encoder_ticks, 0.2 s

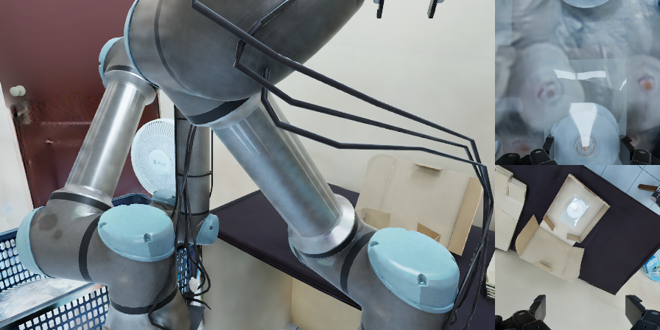R joints 45 -127 88 -71 -70 -41, 320 -209 559, 47 2 -88, -1 100 1, 87. L joints 91 -44 140 -179 -80 124, 330 398 -195, -12 17 -98, 83 -53 -19, 70. Camera -459 -83 498, 92 22 -31, 23 -97 0
2561,600,3048,1243,1254,1578,87,3086,1549,3640,6,1136,3454,70

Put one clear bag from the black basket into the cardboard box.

2561,600,3048,1243,1254,1578,87,3085,1543,3643,4,1136,3453,31
